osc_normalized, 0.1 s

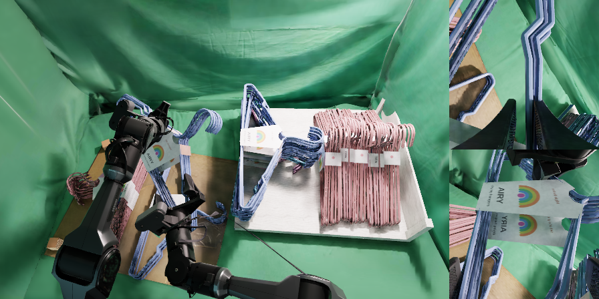R 316 198 238, 95 26 -15, 30 -81 49, 97. L 490 251 283, 68 12 -73, 67 -52 54, 14. Camera 2 3 910, 54 8 -84, 3 -100 -8

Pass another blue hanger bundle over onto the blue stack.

[0.004, 0.003, 0.004, 0.000, 0.000, 0.000, -0.99, 0.000, 0.004, -0.005, 0.000, 0.000, 0.000, 1.00]
